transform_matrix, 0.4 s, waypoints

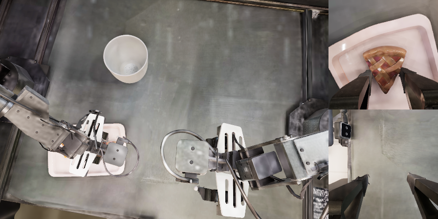R -161 -103 201, -17 36 -92, 99 4 -16, 52. L -135 159 21, -3 -18 -98, -99 13 0, 36. Camera -162 -25 698, 24 4 -97, 15 -99 0
right matrix: 0.018 0.986 -0.166 -0.161 0.931 0.043 0.362 -0.103 0.364 -0.161 -0.917 0.201; gripper: 0.052
left matrix: -0.126 -0.992 -0.026 -0.135 -0.976 0.128 -0.177 0.159 0.179 0.003 -0.984 0.021; gripper: 0.036

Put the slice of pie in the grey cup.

right matrix: 0.018 0.986 -0.167 -0.161 0.931 0.045 0.363 -0.103 0.366 -0.162 -0.917 0.202; gripper: 0.053
left matrix: -0.125 -0.992 -0.025 -0.127 -0.976 0.128 -0.175 0.161 0.176 0.003 -0.984 0.065; gripper: 0.029
